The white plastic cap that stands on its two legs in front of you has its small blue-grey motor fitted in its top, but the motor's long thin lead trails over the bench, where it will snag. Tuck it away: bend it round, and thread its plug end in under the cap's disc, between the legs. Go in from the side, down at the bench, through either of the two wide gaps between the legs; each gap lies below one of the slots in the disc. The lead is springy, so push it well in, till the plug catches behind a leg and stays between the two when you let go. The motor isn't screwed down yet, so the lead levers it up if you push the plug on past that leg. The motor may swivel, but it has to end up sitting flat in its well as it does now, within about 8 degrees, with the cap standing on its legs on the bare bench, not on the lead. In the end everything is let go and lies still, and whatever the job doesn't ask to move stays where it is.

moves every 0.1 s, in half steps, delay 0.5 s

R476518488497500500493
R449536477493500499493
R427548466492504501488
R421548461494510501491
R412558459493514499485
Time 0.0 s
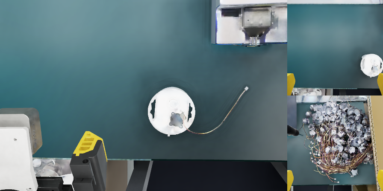C601 R595595226500587548600499502094 L463598221498588547600500505094

R405568458490518500489
R393580464486522501481
R386586469483526502486
R379592484479528501483
R374600496474528500489
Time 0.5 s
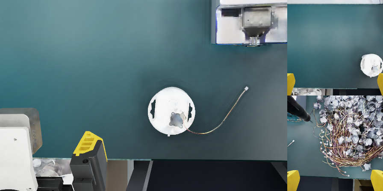C601 R580606220497592540600499509077 L463598221498588547600500505094

R377598508473528501485
R382592512473524501490
R390578518473520504488
R387560524478518508493
R394544525481514510491
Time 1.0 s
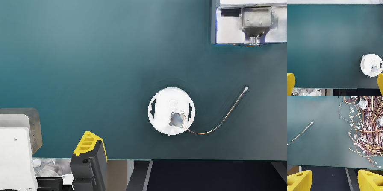C601 R553625212498597525600499510048 L463598221498588547600500505094

R400540524483512512494
R431520518490508510500
R457502511497506510500
R475488508501504508500
R480486509504504508500
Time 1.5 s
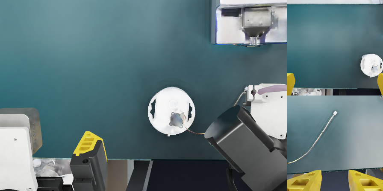C601 R532646214505600504600495501027 L463598221498588547600500505094

R481486510504504508500
R482488509505504507500
R485490509503502505500
R491494505
R495496503
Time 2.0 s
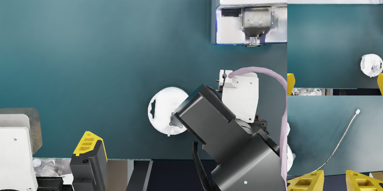C601 R524651215504600496600496498023 L463598221498588547600500505094

hold
hold
hold
hold
R503508500501510496500
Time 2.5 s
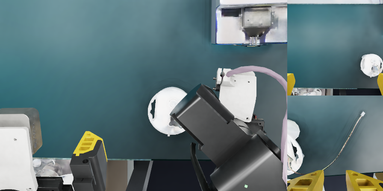C601 R522649216501600498600499496023 L463598221498588547600500505094

R506514499505520491500
R510522500507536485500
R516530503511546480500
R525542505513558475500
R531550507516564471500
R535560505514560473500
R539566503513554475500
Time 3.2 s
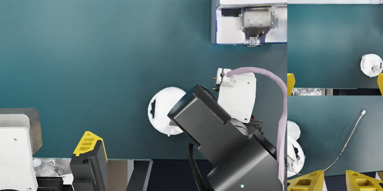C601 R521650216501600498600498491023 L463598221498588547600500505094

R538562500509538479500
R538560498505524484500
R535550498503512487500
R534544497502504488500
R529530496500502490500
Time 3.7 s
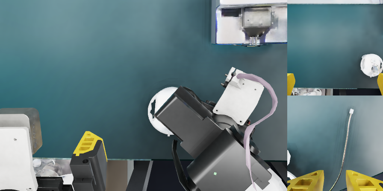C601 R522658217513599502591489459023 L463598221498588547600500505094

R528520494500500490500
R525514495500500490500
R525512495500500490500
R525512495499500492500
R525512495499500492500
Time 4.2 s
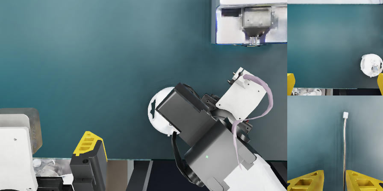C601 R524666217517598504584487448023 L463598221498588547600500505094

R518508497501500493500
R512504502
R509502502
R504500501
hold
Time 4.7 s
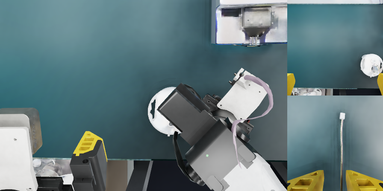C601 R525668216519598503584486448023 L463598221498588547600500505094

hold
hold
R503498505
R505496509
R504496508499500502477
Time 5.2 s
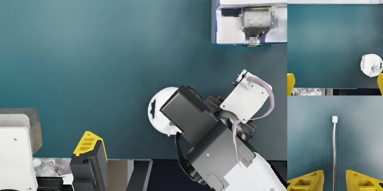C601 R527669216522598504584483448023 L463598221498588547600500505094

R501496506499500502477
R497498503499498502494
R496498502
R496496502
R496496502
R489496501508490506500
R484496500517482514500
R486494491522472518500
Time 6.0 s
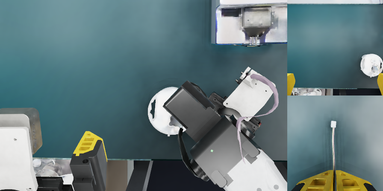C601 R528669217522598504583483447001 L463598221498588547600500505094

R489482488523466519500
R483478486523456526500
R481482485520450529500
R481486479516442534500
R476490475510434539500
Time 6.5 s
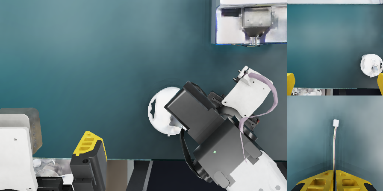C601 R527671218517598509586490449001 L463598221498588547600500505094

R476492470501428540500
R476494470495422540500
R474492468490418541500
R471490466489416542500
R468488466487416541500
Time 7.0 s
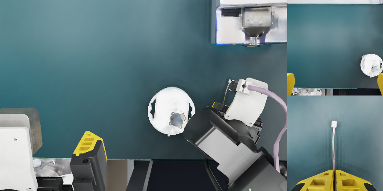C601 R523670218490596527595517474001 L463598221498588547600500505094

R467490465487418538500
R468494469485424534500
R465484479488430534500
R465476489493438533500
R466476491496444533500
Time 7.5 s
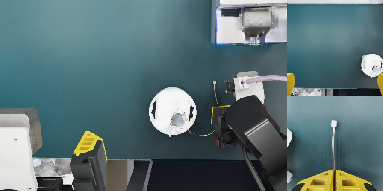C601 R521670218459590514591540512001 L463598221498588547600500505094

R472478493498460527500
R475480495501474521500
R480480496500486516500
R483482499500492513500
R486484499497494510500
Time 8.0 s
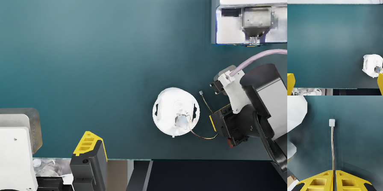C601 R519672214447583484574554540001 L463598221498588547600500505094

R487486497497496510500
R488488498498498509500
R494494498
R496496499
hold
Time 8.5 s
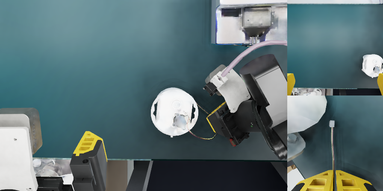C601 R517671214444580478564559549001 L463598221498588547600500505094

hold
hold
hold
R498502506504486498500
R495504512507472498500
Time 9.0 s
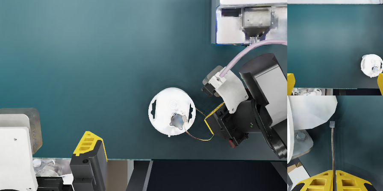C601 R515669213441577476561562549001 L463598221498588547600500505094

R492506519513462500500
R491508521517458504500
R489508522520460504500
R492508522520466504500
R496510517517472501500
R497510513516478500500
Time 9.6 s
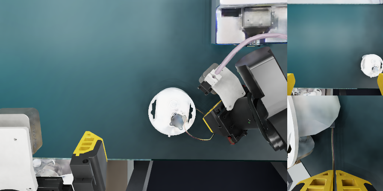C601 R514669215443577472558562553001 L463598221498588547600500505094

R497512513514482499500
R497510513514484496500
R497512513512484495500
R498510506509488495500
R502510501505492497500
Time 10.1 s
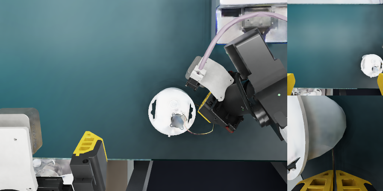C601 R511669219447578468544558568001 L463598221498588547600500505094

R503510497504494495500
R503508497502496494500
R501508496501496496500
R501508496
R501508498
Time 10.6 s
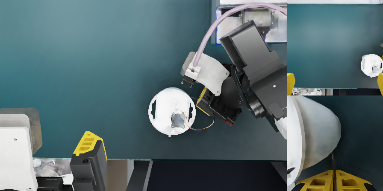C601 R510670223449580469538554575001 L463598221498588547600500505094

R501506498
hold
hold
hold
hold
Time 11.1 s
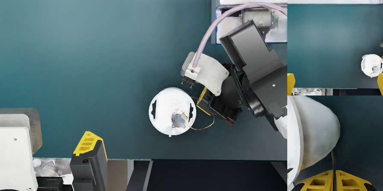C601 R511670223450581469538553576001 L463598221498588547600500505094

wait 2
R500500500500500500514
R502500501500500500508
R503496503501500498500
R506492505504500498500
R512482507508500496500
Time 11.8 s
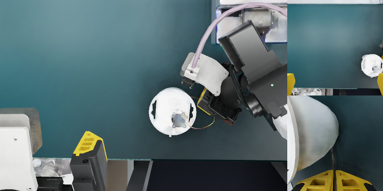C601 R511671223451581469538552576001 L463598221498588547600500505094

R516470508511500493500
R522446511513498487506
R526420516517494486506
R522408521519492487511
R519414521519490487508
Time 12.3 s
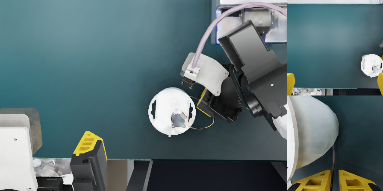C601 R511671222452582468538552577007 L463598221498588547600500505094

R513442516515494491500
R507466514513496497500
R504476508510498500500
R501478506509498502500
R501478506509500502500
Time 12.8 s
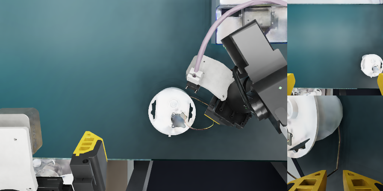C601 R516662222463587467541547578018 L463598221498588547600500505094

R499478504507500504500
R499478504507500504500
R499484502
R500494500
hold
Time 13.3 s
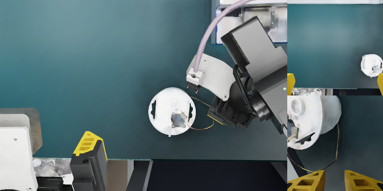C601 R518659223467589469541544580020 L463598221498588547600500505094

R501504498
R501504498
R501504498
R501504498
R503504497
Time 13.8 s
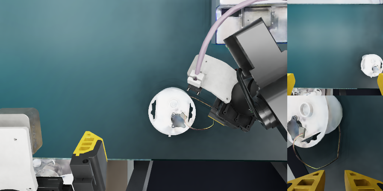C601 R517656224466590472540541582020 L463598221498588547600500505094

R503504497
R503504497
R503504497
R503504497
R503504497
R503502497
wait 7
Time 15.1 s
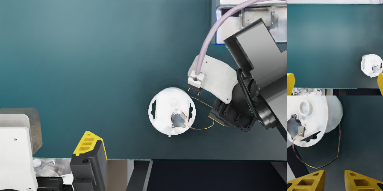C601 R518657223466589471541542581020 L463598221498588547600500505094

done
